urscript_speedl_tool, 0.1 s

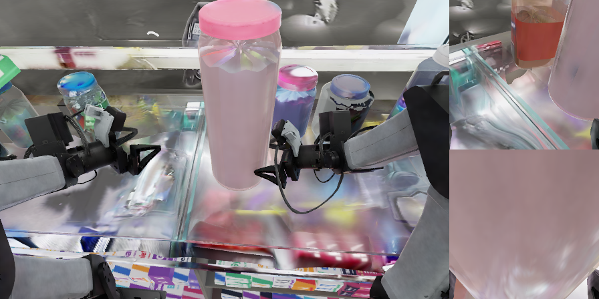R 86 483 426, -85 39 35, 36 -4 93, 98. L -212 403 422, 66 29 69, 73 -7 -68, 98. Camera 568, -3 72 69, 100 4 0

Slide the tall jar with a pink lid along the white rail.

speedl(in_tool([0.057, -0.018, 0.118, -0.07, -0.03, -0.05]), a=5) # right
rq_move(1) # right
speedl(in_tool([0.000, 0.000, 0.000, 0.00, 0.00, 0.00]), a=5) # left
rq_move(0) # left
